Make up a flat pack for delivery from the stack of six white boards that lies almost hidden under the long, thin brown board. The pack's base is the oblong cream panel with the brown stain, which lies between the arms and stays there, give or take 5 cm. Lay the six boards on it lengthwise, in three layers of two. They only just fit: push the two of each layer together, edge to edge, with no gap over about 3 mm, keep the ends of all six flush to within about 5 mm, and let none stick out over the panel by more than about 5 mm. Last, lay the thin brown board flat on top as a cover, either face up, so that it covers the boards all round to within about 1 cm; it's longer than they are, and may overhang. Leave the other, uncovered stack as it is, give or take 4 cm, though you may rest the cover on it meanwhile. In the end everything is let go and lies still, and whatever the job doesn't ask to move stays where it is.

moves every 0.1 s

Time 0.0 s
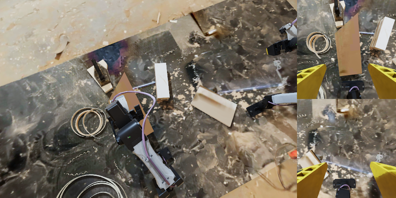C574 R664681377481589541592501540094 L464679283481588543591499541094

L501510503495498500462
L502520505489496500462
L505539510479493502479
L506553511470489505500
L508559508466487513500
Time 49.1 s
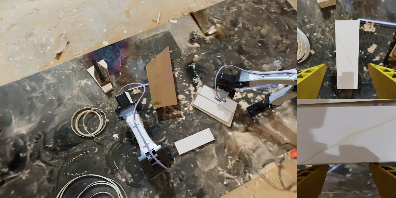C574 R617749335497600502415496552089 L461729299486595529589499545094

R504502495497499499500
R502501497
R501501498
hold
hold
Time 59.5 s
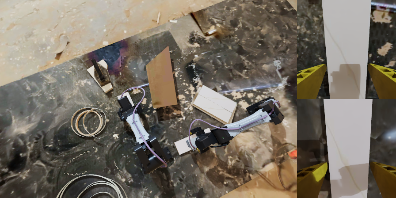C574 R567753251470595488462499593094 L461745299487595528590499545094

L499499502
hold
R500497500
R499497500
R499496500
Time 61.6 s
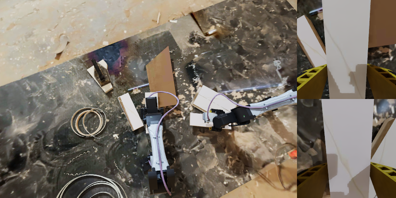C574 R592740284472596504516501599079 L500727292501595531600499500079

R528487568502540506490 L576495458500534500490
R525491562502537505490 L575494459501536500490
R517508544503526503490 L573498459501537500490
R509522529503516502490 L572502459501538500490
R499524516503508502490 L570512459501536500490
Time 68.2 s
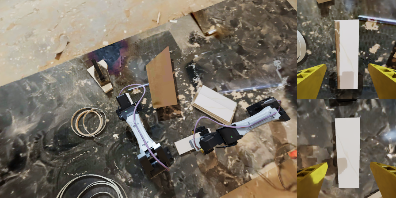C574 R567737251469594488463499593094 L461733299486595529589499545094

hold
R499510501 L500511499
R499521501 L500522500
R500536501 L500535501
R503548502 L498539504
R503544502 L497531507
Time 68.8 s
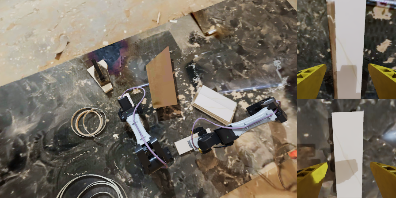C574 R567747251469595489463499593094 L463745297488596525589499545094

R501534501 L495522510504500502500
R499517500 L494508511505500503500
R498507500 L495500510505500503500
R500504501 L496497507504500502500
R503505502 L497497505
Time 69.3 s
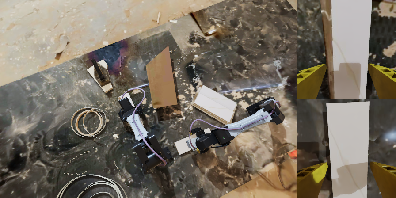C574 R566752250468594488463499593094 L462750298487595527589499545094

R504505503 L498497504
R505506503 L499497503
R505505503 L499498502
R503503502 L499498502
L500498501
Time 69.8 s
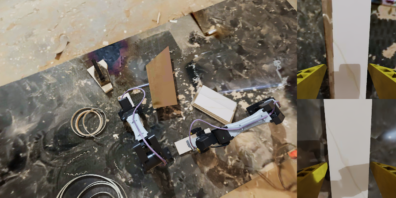C574 R567753251469594488463499593094 L461749299487595528589499545094

hold
hold
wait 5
R500499500500500500460 L500499500500500500460
R500499500500500500460 L500499500500500500460
R500500500500500500460 L500499501500500500460
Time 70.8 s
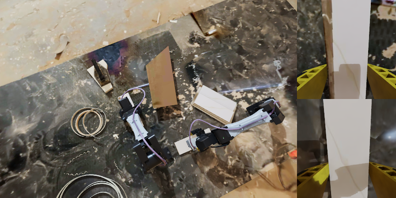C574 R567753251469594489463499593079 L461749299487595528589499545079

R500500500500500500460 L500500500500500500460
R500487500500500500460 L501487500500500500460
R500474500 L501474500
R506460510500503500490 L517456499500505500490
R510448519499506501490 L530441501502510501490
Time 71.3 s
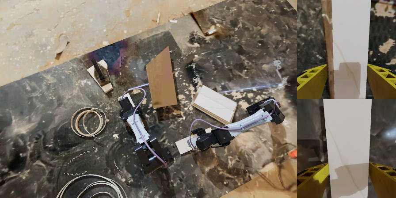C574 R569752252473596490463499593079 L464744297488596526590499544079

R522449541498515503490 L551437501503517502490
R532452559497522505490 L567443496502522501490
R538460575498528506490 L577461485499526500490
R532467578498531508490 L579475477498528500490
R528473576499531510490 L579487469498530500490
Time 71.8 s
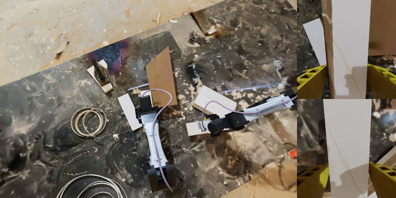C574 R587743276475597498489499599079 L493726295497594534599499511079

R529476574499531510490 L578496463497532500490
R530476574499530510490 L576501458497534500490
R533478576500530509490 L574500459498536501490
R535481576501530507490 L573503459499537500490
R537484576502530506490 L573505460500538500490
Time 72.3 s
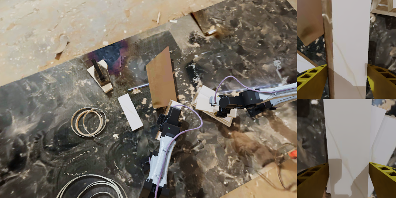C574 R603738307473596508527500596079 L526726278514595528591499458079

R534488568502527505490 L570516461500537500490
R532492561502525505490 L569523462501536500490
R521506542502516504490 L567529464502533499490
R512518526502509504490 L568532467502531498490
R501519513502503505490 L564531470503528497490
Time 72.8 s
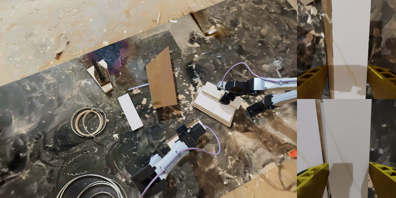C574 R615742325477596515552499586079 L552737258523596514555499417079

R493514507503501506490 L561528472504526496490
R489505506503500507490 L547530482504517495490
R492502505502500505490 L534533491504508494490
R496500504502500503490 L521529501503501495490
R497499504 L515523505503499495490
